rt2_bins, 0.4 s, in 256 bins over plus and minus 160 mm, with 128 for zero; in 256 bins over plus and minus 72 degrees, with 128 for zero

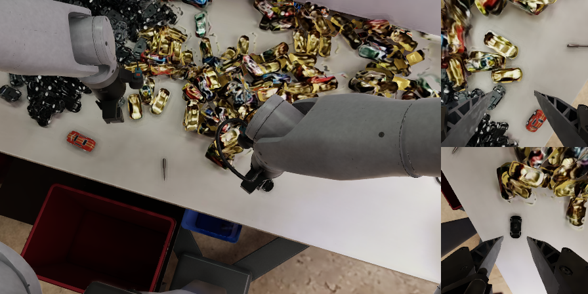R 318 -50 76, 0 0 -100, 92 -40 0, 41. L 380 308 57, 0 0 -100, -93 -38 0, 74. Camera 117 -14 842, 29 8 -95, 28 -96 0

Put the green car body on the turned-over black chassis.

0 128 128 128 128 128 128 119 137 121 128 128 128 134 0
